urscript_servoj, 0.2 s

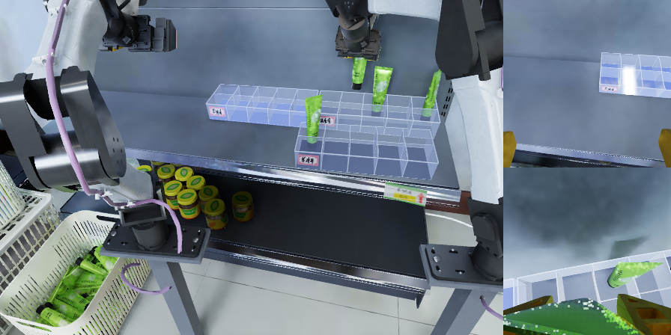R joints 32 121 112 -48 33 39, 491 -109 640, 68 -22 -70, -29 -96 2, 38. L joints 18 53 66 -47 15 11, 278 356 763, 84 0 -54, 0 -100 -1, 93. Camera -416 1 1016, 75 17 -64, 16 -98 -8
servoj([0.5560, 2.1156, 1.9584, -0.8390, 0.5753, 0.6747]) # right
rq_move(151) # right
servoj([0.3121, 0.9212, 1.1450, -0.8198, 0.2597, 0.1876]) # left
rq_move(0) # left

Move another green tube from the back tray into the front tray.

servoj([0.5939, 1.9686, 1.8088, -0.7193, 0.4941, 0.5577]) # right
rq_move(255) # right
